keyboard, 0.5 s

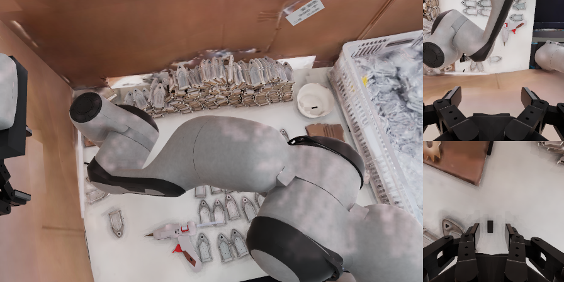R -247 868 253, 0 100 0, 87 0 50, 36. L -253 390 98, -1 100 -4, 19 -4 -98, 85. Camera 901, 0 95 32, 100 0 0

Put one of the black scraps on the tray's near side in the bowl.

R> a12 f13 w1
